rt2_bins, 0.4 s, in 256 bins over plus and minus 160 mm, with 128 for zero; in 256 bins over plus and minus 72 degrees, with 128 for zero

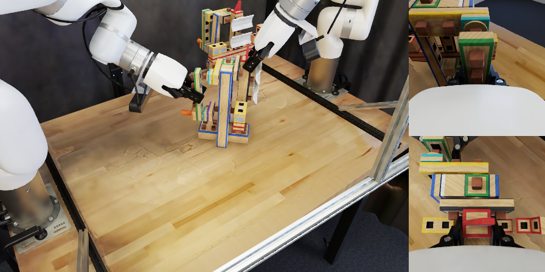R -56 -99 256, 35 37 -86, 72 -70 -1, 31. L -10 39 182, -62 -63 -47, -71 71 -1, 31. Camera -679 499 700, 63 -45 -64, -58 -82 0

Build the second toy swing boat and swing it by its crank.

0 128 128 128 128 128 128 255 126 126 128 128 128 128 255
